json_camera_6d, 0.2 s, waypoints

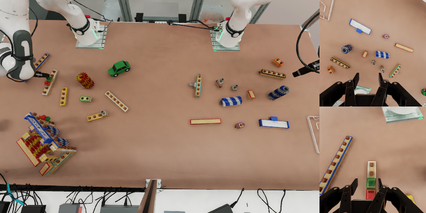R -757 -205 978, 4 -10 99, 99 17 -2, 57. L 603 -146 642, -15 20 97, -93 31 -21, 57. Camera 935, 0 -32 -95
{"right": {"position": [-0.757, -0.205, 0.978], "rotation": [0.163, -0.981, -0.102, 0.986, 0.167, -0.024], "gripper": 0.057}, "left": {"position": [0.603, -0.146, 0.642], "rotation": [0.341, 0.929, -0.143, -0.929, 0.309, -0.206], "gripper": 0.057}}

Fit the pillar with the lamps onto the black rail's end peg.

{"right": {"position": [-0.749, -0.221, 0.979], "rotation": [0.160, -0.985, 0.064, 0.987, 0.157, -0.044], "gripper": 0.057}, "left": {"position": [0.622, -0.156, 0.675], "rotation": [0.433, 0.894, -0.116, -0.880, 0.390, -0.272], "gripper": 0.057}}
